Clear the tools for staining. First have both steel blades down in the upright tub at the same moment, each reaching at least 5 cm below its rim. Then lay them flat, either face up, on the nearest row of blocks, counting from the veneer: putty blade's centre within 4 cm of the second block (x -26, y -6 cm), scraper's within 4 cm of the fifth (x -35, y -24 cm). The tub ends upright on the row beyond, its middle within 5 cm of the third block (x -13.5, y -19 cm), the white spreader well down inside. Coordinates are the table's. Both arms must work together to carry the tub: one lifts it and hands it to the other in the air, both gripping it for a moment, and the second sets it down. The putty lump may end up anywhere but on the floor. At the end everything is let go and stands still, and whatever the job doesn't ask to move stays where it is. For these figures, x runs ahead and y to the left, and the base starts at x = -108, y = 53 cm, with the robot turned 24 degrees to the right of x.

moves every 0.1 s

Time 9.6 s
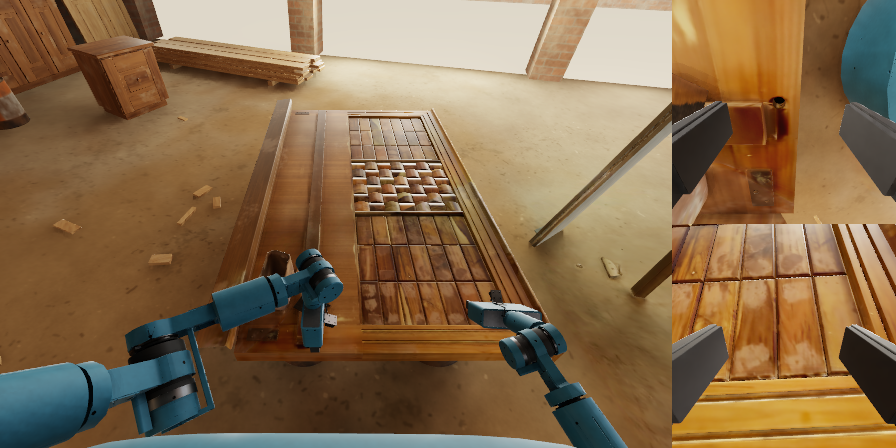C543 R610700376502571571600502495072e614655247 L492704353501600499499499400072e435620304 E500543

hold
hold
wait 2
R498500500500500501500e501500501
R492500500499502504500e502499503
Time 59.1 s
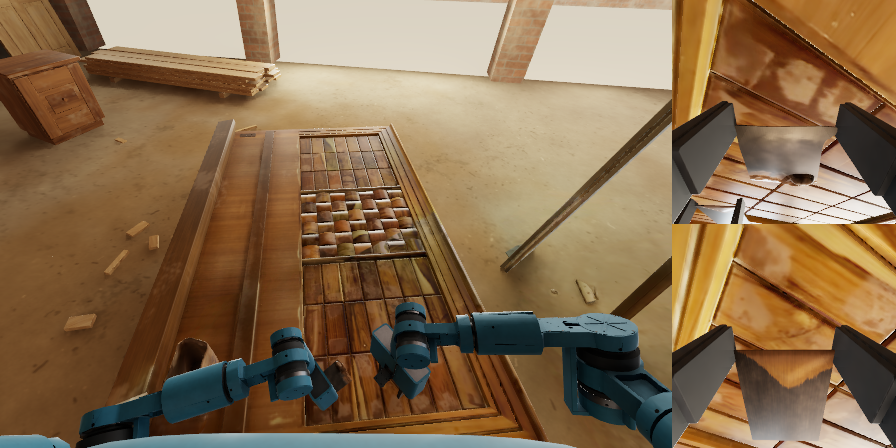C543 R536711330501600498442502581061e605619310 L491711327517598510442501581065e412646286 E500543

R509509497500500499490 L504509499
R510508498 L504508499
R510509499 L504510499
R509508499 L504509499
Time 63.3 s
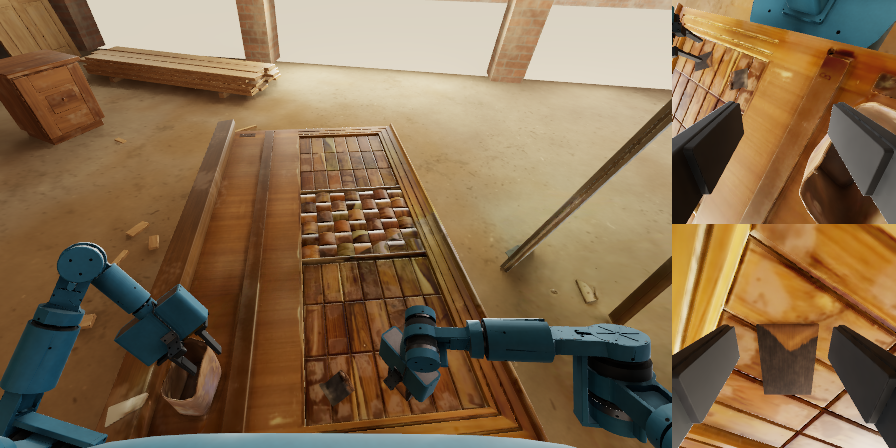C543 R541712328502600498443503582058e610622307 L430669325556580478425538446057e379646278 E500543

L461467492495485497500e481497493
L468474492496488498500e485497494
L476481494498492499500e490498496
L486490496499496500500e495499498
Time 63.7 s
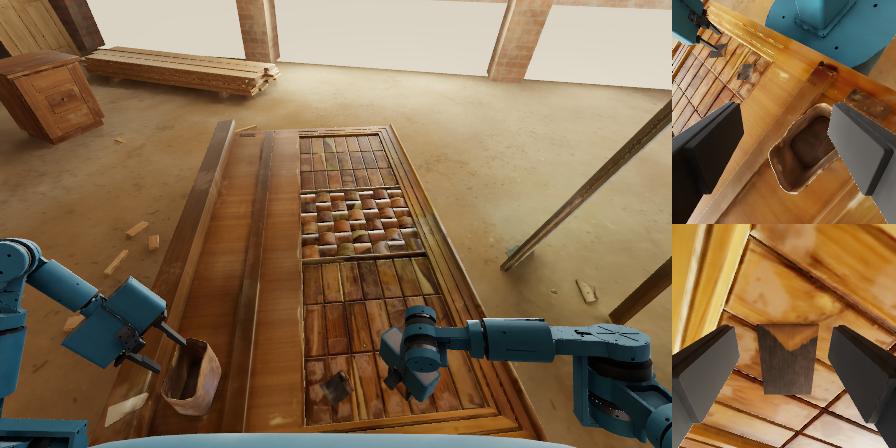C543 R541712328502600498443503582058e610622307 L418658322561578483435536433057e373645276 E500543

L495497498e498500499
hold
hold
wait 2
L498504500498496499500e499502494
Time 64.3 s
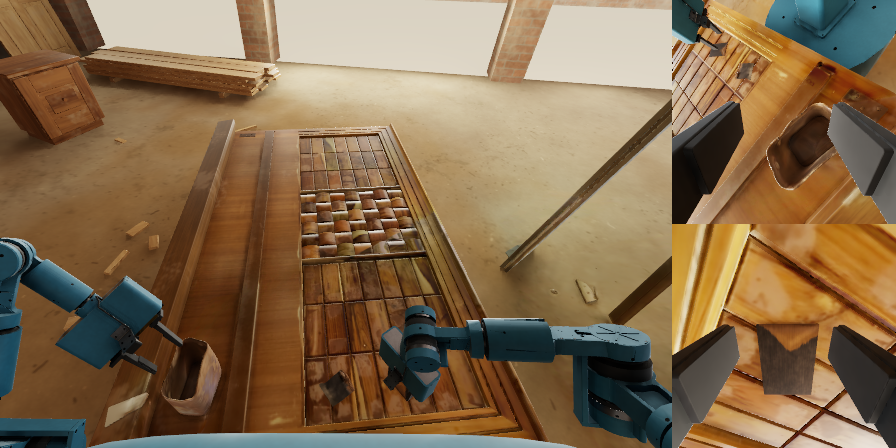C543 R541712328502600498443503582058e610622307 L417658322561578483436536432057e372645274 E500543

L492515501493487495500e497507481
L482529500487476492500e494513464
L469542497482466490500e492515449
L455551493479460490500e491514440
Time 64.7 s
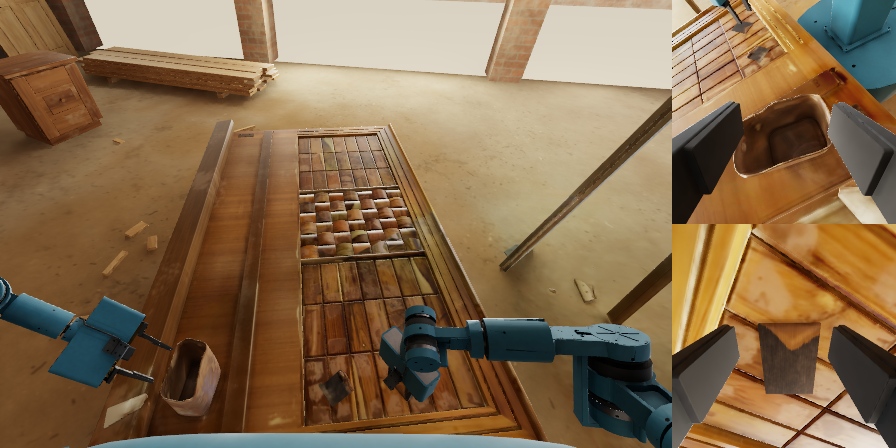C543 R541712328502600498443503582058e610622307 L407671322574567496473525407057e370649259 E500543

L441556487479457491500e491510436
L432556480481457494500e492505436
L431551473483461496500e494501443
L441540473487470497500e496499456
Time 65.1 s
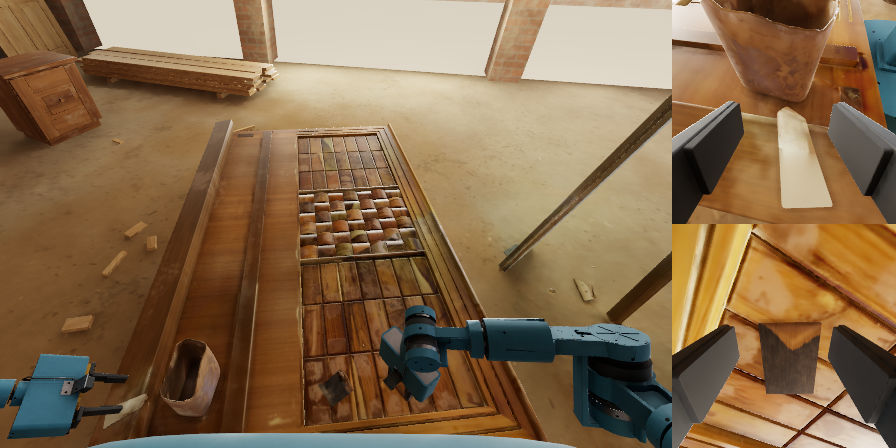C543 R541712328502600498442503582058e610622307 L380693314574563524532499405057e367651236 E500543

L462524481492482499500e497498474
L485509491497493500500e499499489
L498501497
L500500500
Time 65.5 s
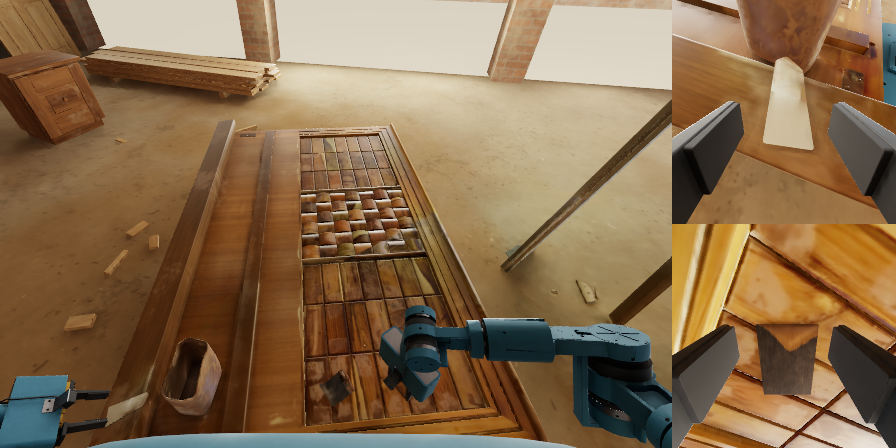C543 R541712328502600498443503582058e610622307 L374697310571564529542494410057e366651230 E500543

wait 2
L501505499e501501499
L503513499e503501499
L503514498e504502500
L502507499e502501500
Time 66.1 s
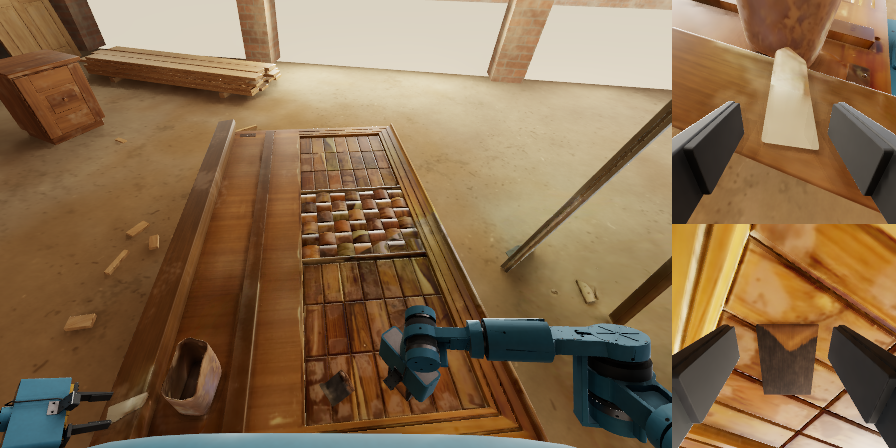C543 R541712328502600498443503582058e610622307 L374700311571564530542495410057e367651230 E500543

hold
hold
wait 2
L500501499500500500495
L500502499500500500495
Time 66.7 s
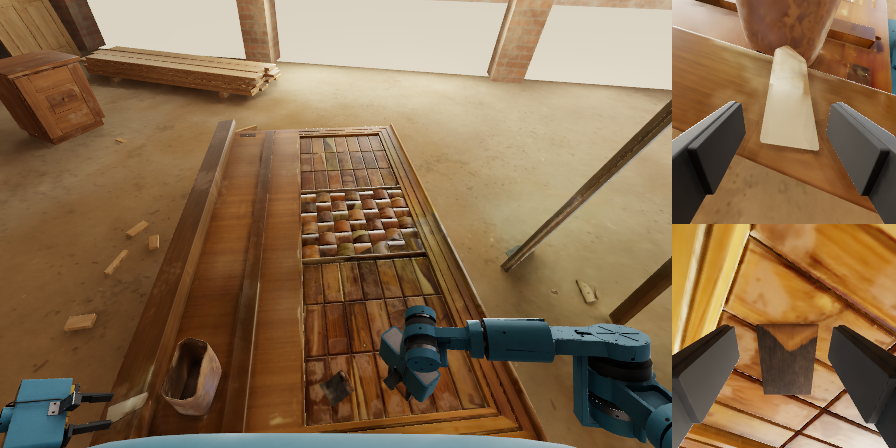C543 R541712328502600498443503582058e610622307 L374701310571564530543494410054e367651230 E500543

L501503499
L501503499
L501502499
L501502499
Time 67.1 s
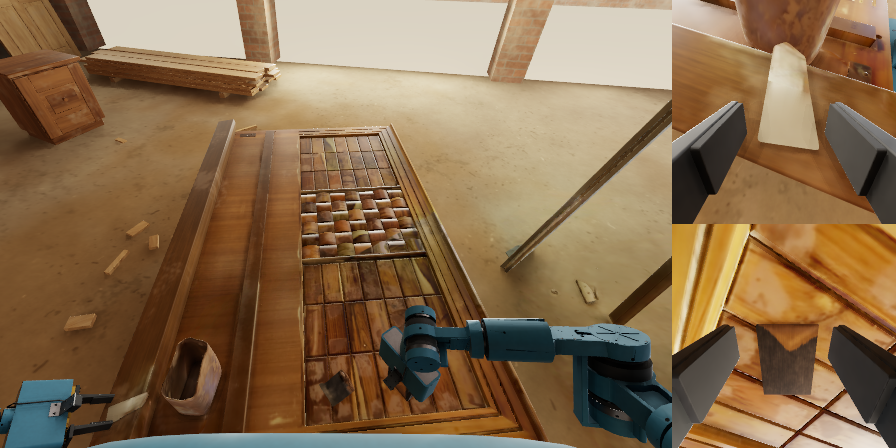C543 R541712328502600498443503582058e610622307 L374702310571564530543495410053e367651230 E500543

L501502499
hold
L500502500
L500502500
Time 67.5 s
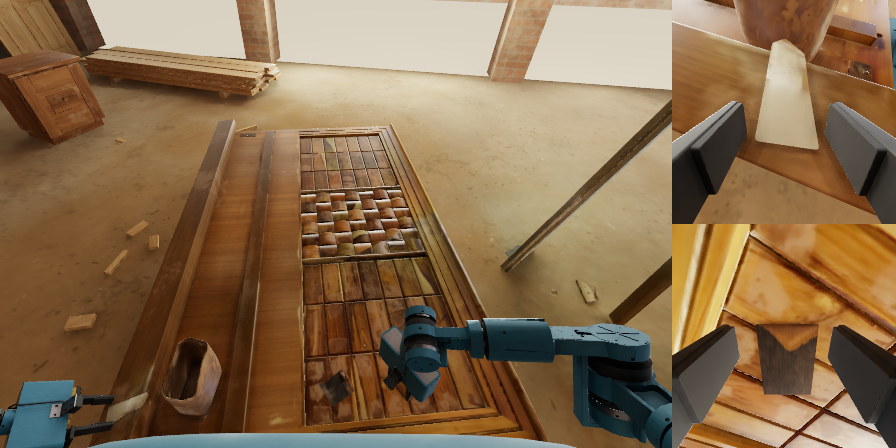C543 R541712328502600498443503582058e610622307 L375702310571564530543494410053e367651230 E500543

L500502500500501500493
L500501499500501500493
L500501500499500500488
L500501500500500500490
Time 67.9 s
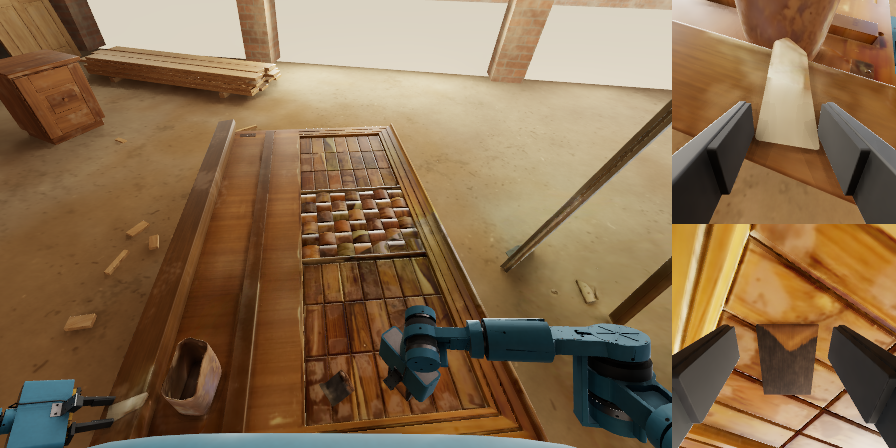C543 R541712328502600498443503582058e610622307 L374703311571564530542495410042e367651230 E500543

L500500500500500500492
L500500500500500500494
L500500500500500500495
L500500500500500500495
L500500500500500500505
hold
L495500499501506501500
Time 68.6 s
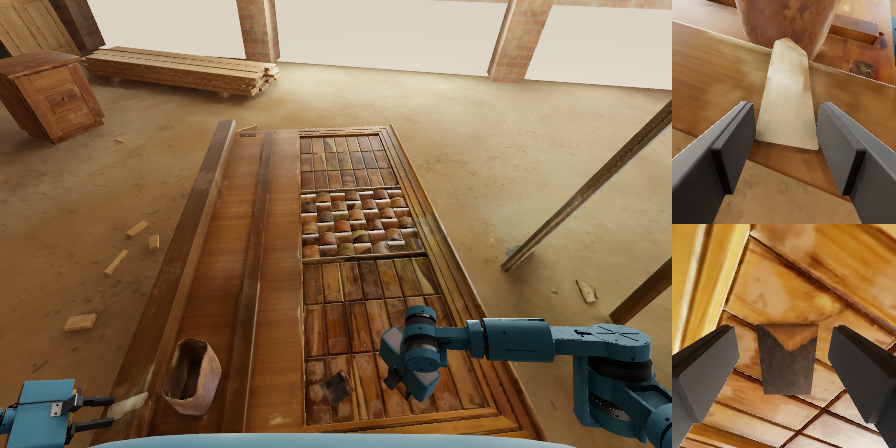C543 R541712328502600498443503582058e610622307 L374703311572564529541495409040e366651231 E500543

L490499498502513501500
L487500498502516500500
L486502498502516500500
L487502499502515500500
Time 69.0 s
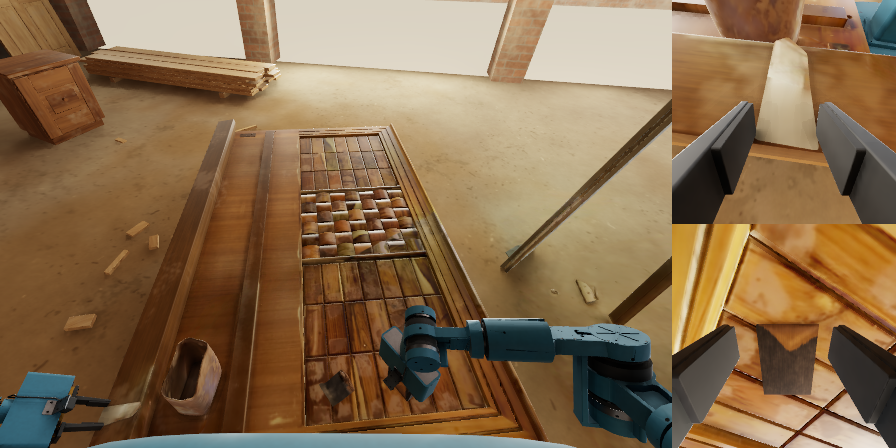C543 R541712328502600498443503582058e610622307 L370703309577563513518498402040e356646239 E500543

L488501499502515500500
L493501500501508500514
L497500501500501500511
L497504500
